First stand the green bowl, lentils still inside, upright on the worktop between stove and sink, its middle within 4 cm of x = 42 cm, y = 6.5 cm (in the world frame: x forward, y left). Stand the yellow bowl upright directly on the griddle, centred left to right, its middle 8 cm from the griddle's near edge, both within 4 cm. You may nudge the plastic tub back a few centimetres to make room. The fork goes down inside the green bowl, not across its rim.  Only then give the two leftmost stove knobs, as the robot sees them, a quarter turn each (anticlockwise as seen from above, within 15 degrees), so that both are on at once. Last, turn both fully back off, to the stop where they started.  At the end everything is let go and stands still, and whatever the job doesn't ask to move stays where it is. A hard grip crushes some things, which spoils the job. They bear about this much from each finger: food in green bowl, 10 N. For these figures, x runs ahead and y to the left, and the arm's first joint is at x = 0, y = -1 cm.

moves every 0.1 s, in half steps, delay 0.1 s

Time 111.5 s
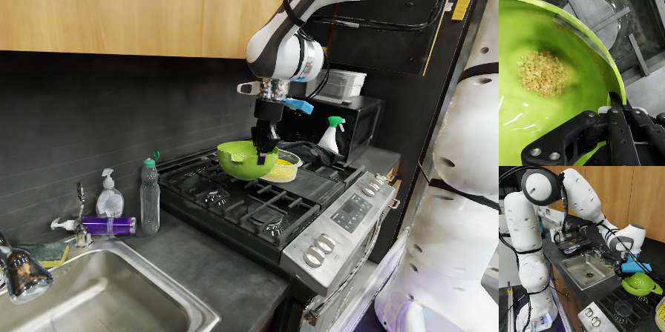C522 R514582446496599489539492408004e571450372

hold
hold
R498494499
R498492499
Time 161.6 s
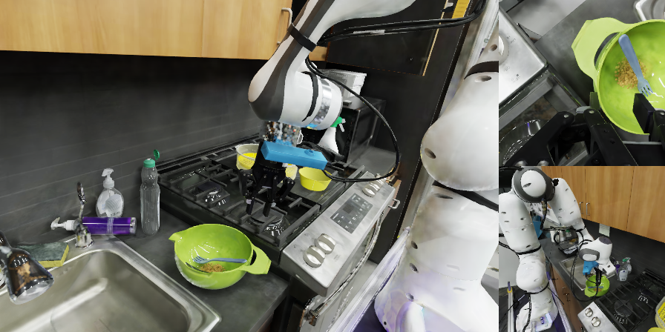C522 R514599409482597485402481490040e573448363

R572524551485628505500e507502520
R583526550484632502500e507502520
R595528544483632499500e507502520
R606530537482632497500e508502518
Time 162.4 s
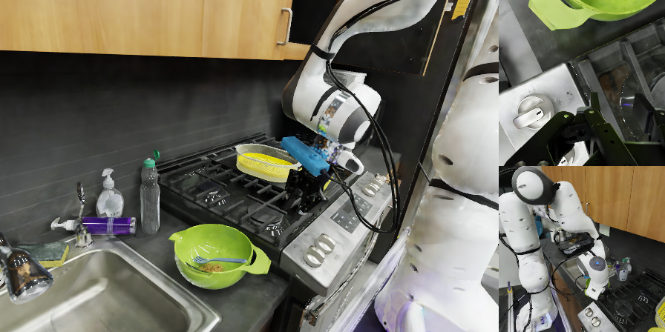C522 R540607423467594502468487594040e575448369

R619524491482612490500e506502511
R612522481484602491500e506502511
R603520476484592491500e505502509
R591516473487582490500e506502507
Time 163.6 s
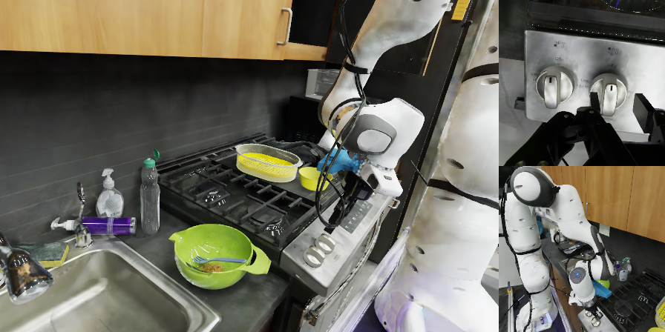C522 R563612420476596513550501587040e576449372

R524500488499506493500
R520500489498504495500
R512498492
R504498495
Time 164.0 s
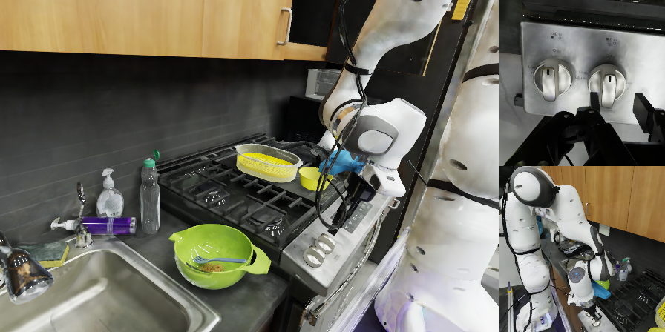C522 R566612418479597513552500585040e576449372

hold
R497496501
R499496502
R499496502
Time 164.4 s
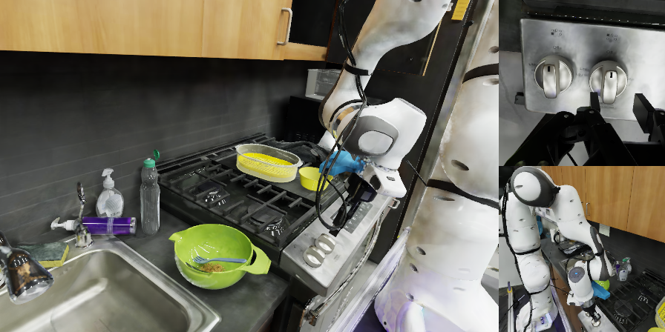C522 R566612418480597512553500585040e576449372

R499496502
hold
hold
hold
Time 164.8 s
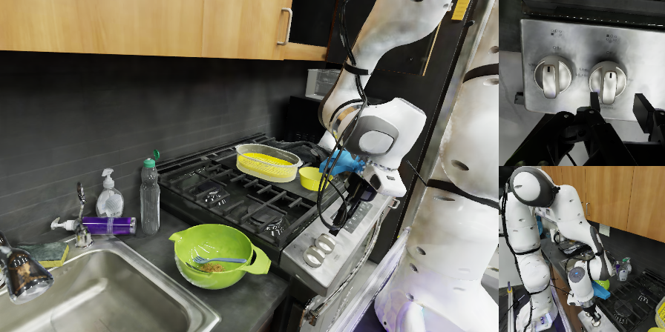C522 R566612418480597512552500585040e576449372

hold
hold
hold
hold
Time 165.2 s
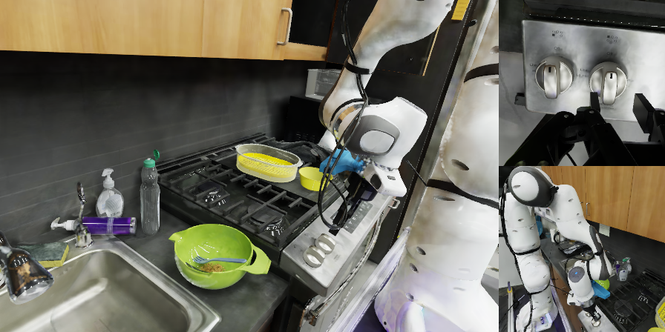C522 R565611418479597512552500585040e577449372

hold
R497516501
R495528502
R493530501
R491538507
R486542512
R486544514
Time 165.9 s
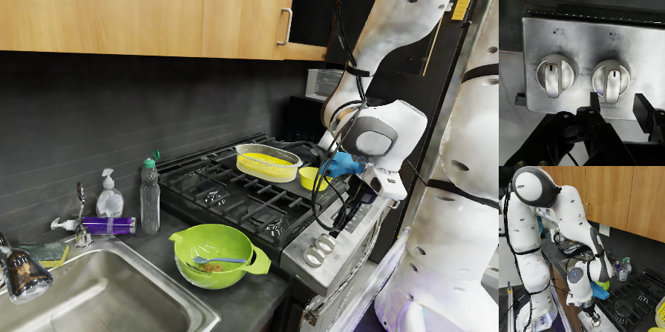C522 R565613417479597513553500585040e574450374

R488538512
R490536513
R488536512
R486536512
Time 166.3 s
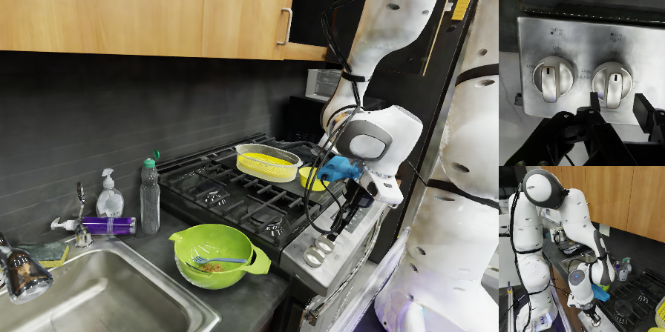C522 R565616418480597512553501585040e569452377

R487532510
R489530511
R487530510
R487526510
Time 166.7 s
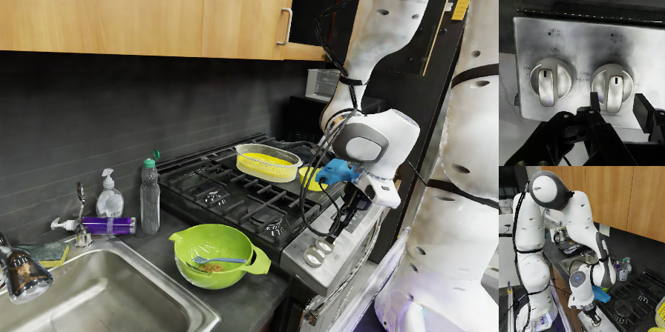C522 R565618418480597512553501585040e567453379

R488522508
R488520508
R489518506
R489518506
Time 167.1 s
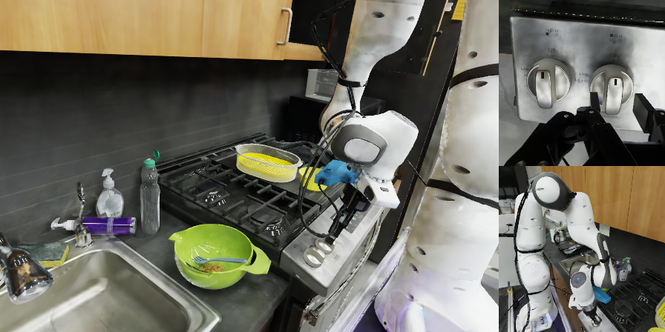C522 R565619419480597512553501585040e565454380

R487518505
R491516505
R495512502
R499508502
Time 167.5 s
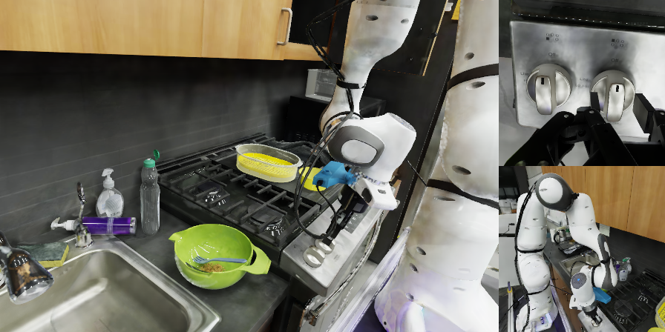C522 R563621419479597513553500585040e563455381

hold
hold
R500496500
R498494499
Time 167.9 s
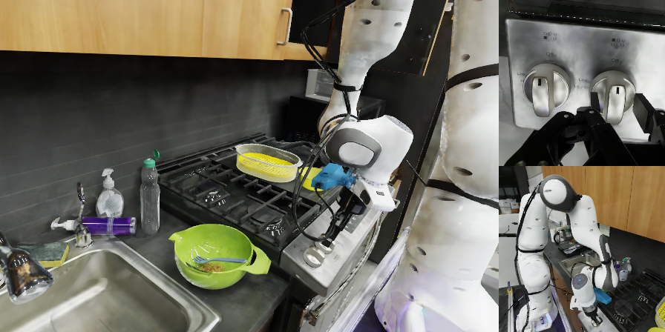C522 R563622419480597512552500585040e561456383

R498494499
R498494499
R498494499
R498494499
R498494499
R498496499
R499496497
R502496496
R502498496
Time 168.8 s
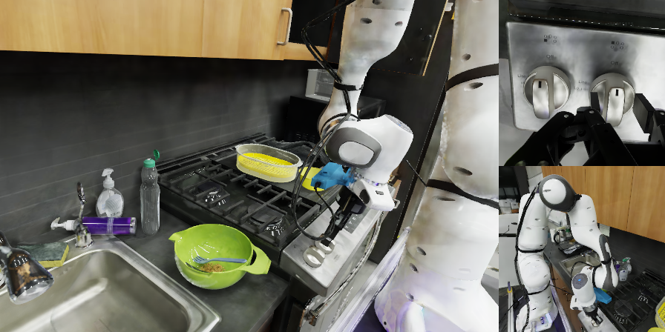C522 R563621420479597513552500585040e562455382

R503498497
hold
hold
hold
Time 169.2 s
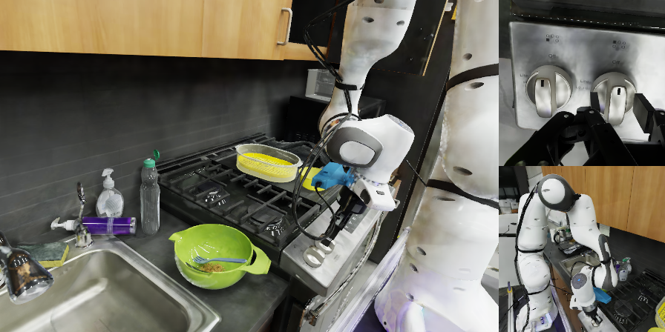C522 R563621419479597513552500585040e562455382

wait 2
R502500501501500498460
R502500501501500498460
R502500501501500498463
R502500501501500498473
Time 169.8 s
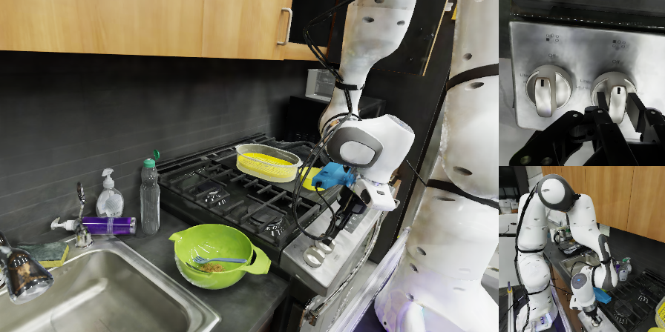C522 R563621419479597513552500585023e562455382

R502502501503490497482
R502502501504480495482
R502502501509458493482
R502502501513438490490
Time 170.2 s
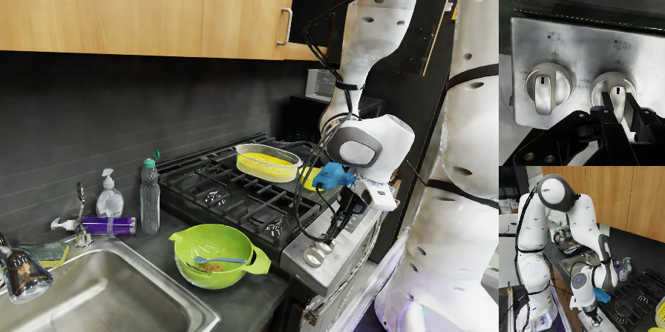C522 R563621419479597513547499588018e562455382

R502502501518416488490
R502502501521402487490
R502502501523390486490
R502502501524382484490
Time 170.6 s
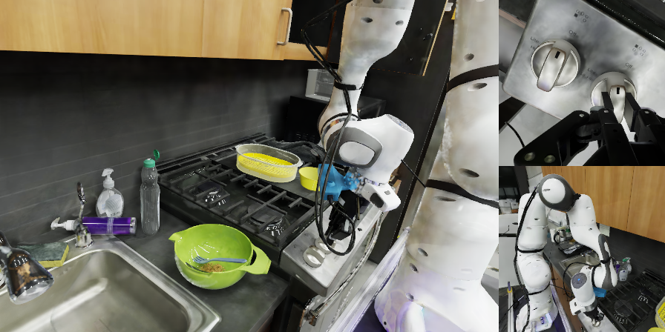C522 R563621419480597513508488599018e561455381

R502502501524380484490
R502500501524380484490
R502500501523390486490
R501500503520400489490
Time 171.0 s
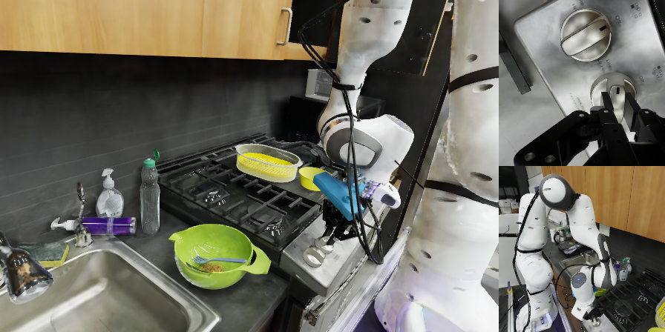C522 R563621419480597514444478580018e559455380

R501500503515420491490
R501500503512436492490
R501500503507458494490
R501500503503474497490
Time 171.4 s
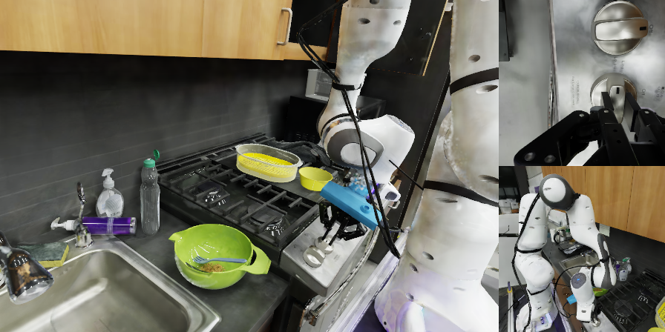C522 R563621419480597514420476555018e558455379

R501500503503484499490
R501500503500490500490
R501500503500492500490
R501500503500494500490
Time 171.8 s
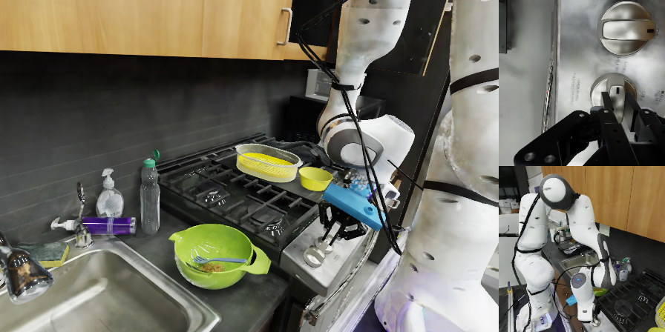C522 R563621419480597514418476552018e558455379

hold
hold
hold
R501500503500500500524
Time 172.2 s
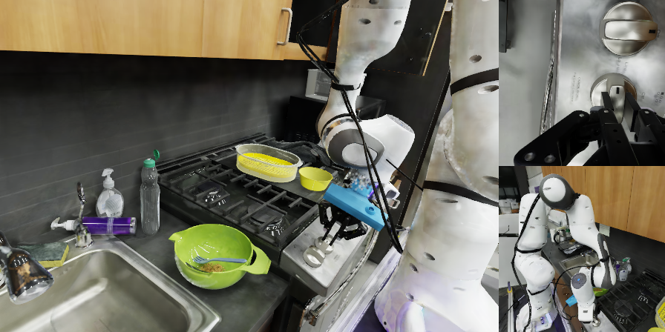C522 R563621419480597513417476550018e558455379

R501500503500500500524
R504486500500500500524
R506470496500500500515
R503462488497510501506
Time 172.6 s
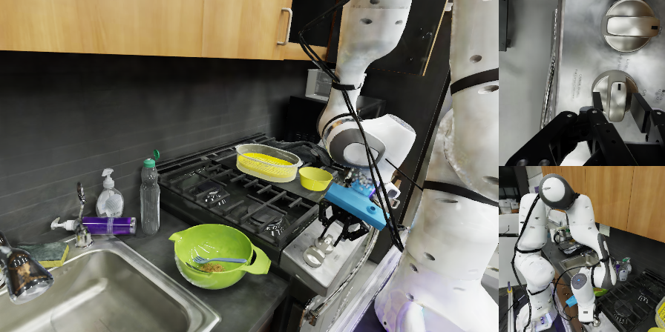C522 R564621420480597513416476549042e560455378

R499458482496522505500
R490464476493536506500
R487472475491544507500
R487480475489550506500
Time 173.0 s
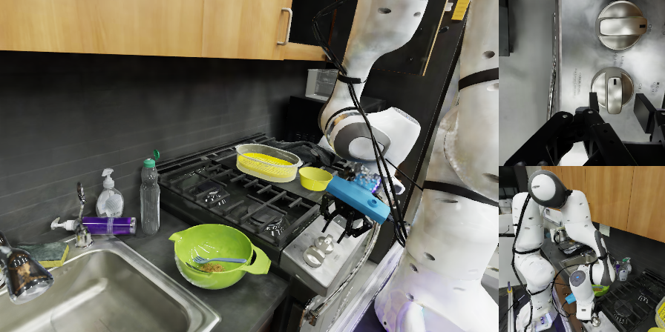C522 R564616418479597513424475560042e567452376

R485486474489552506500
R485490474487554505500
R485492472487554505500
R484492472488556504500
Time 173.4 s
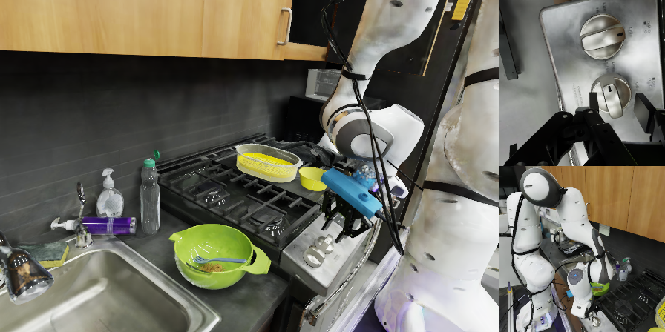C522 R563615416478597513439476576042e570450374

R484492472488556504500
R483494473488558504500
R483494473488558504500
R483496473488558504500
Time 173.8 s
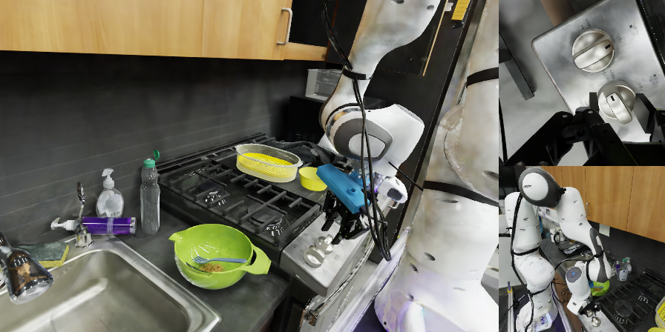C522 R561614413478597513465480592042e571450373

R483496473488556504500
R483498473488556504500
R483498473488556504500
R483498473486556503500
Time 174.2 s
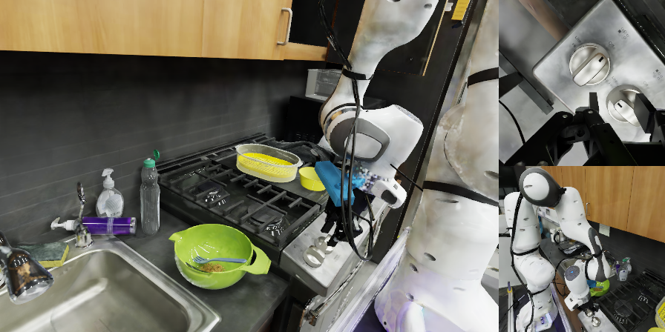C522 R559614411478597513491484598042e571450372

R484500472486556503500
R482500471486558503500
R484500472488558504500
R484502472488556504500
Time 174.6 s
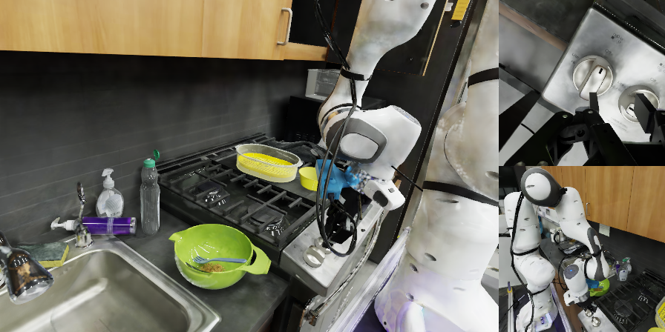C522 R557615409478597513514490598042e570450372

R485502474488554504500
R488502478489542500500
R488504478489542500500
R487504475488544502500
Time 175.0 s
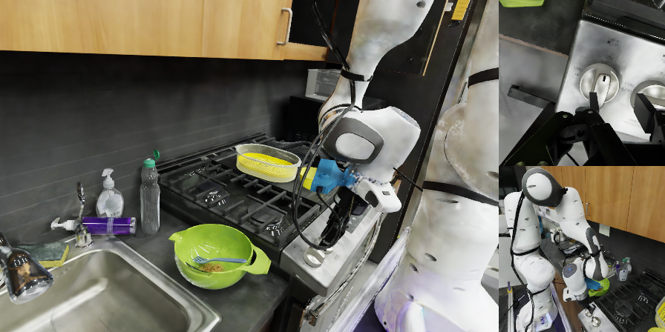C522 R555615407477597513538496592042e570450371

R490504478489538500500
R492504482492526499500
R495504485495516496500
R497504486497510497500
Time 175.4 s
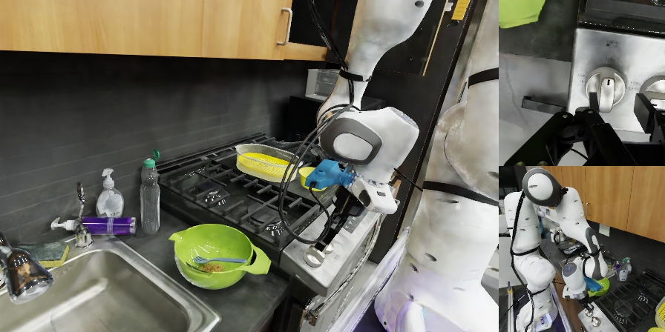C522 R554615406477596513550500587042e569450371

R499504487498508495500
R498504488498506495500
R499504491498504495500
R500504496
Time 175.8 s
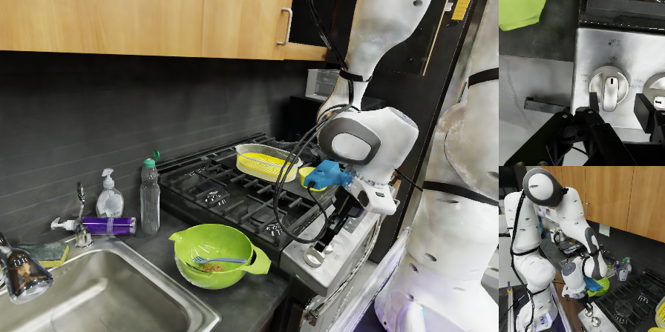C522 R554615404478597513552500585042e569450371

hold
R500502504
R500502506
R498500504
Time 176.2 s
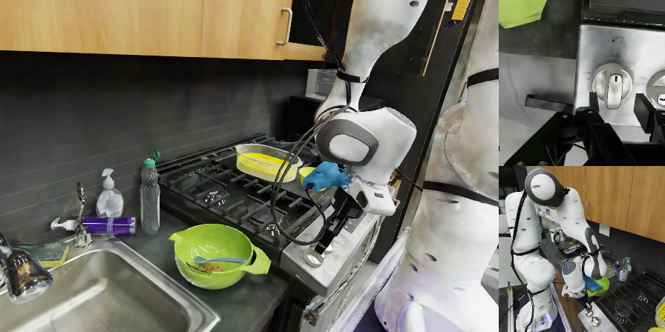C522 R554615404480597513553500585042e568450371

hold
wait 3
R497508501
R497516503
R494520504
